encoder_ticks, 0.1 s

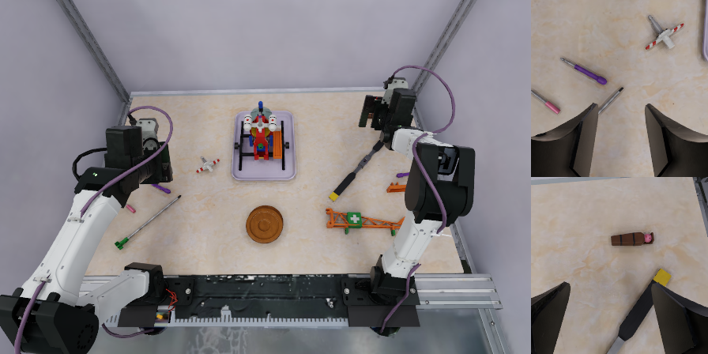R joints -8 110 70 13 -2 -1, 534 -371 109, 88 -9 -47, -10 -99 0, 87. L joints -7 60 55 -39 -6 -5, 289 288 186, 71 2 -71, 2 -100 -1, 49. Camera -114 -18 855, 49 2 -87, 0 -100 -2
1959,3301,2844,2197,2030,2038,87,1973,2735,2674,1603,1979,1996,49

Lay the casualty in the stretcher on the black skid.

1922,3383,2943,2158,1969,1995,87,1970,2735,2674,1602,1983,1998,49
